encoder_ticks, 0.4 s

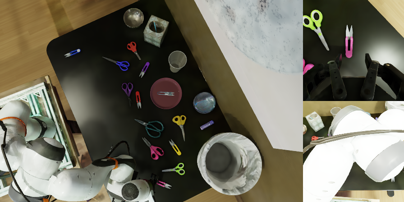R joints -53 41 3 -113 -14 173 4, 456 -508 85, 22 -24 -94, -67 -74 3, 57. Camera 559 -240 1414, 4 12 -99, 93 -37 -1
1443,2509,2086,761,1884,4017,2094,57

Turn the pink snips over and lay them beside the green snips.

1447,2581,2086,791,1893,4064,2099,56
